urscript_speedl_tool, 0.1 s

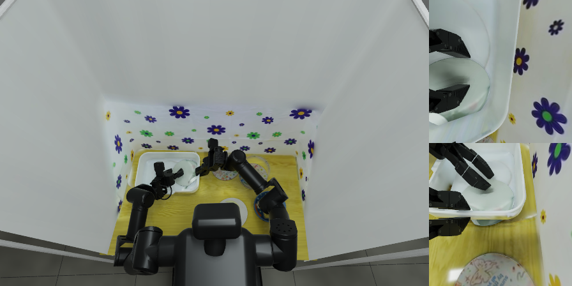R -102 1280 526, -47 88 0, 88 47 0, 14. L -243 1322 562, 20 73 66, 98 -20 -7, 56. Camera 1349, -1 87 49, 100 1 0

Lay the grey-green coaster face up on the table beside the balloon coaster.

speedl(in_tool([0.000, 0.000, 0.000, 0.00, 0.00, 0.00]), a=5) # right
rq_move(239) # right
speedl(in_tool([0.060, 0.021, -0.066, -0.48, 0.02, -0.50]), a=5) # left
rq_move(124) # left
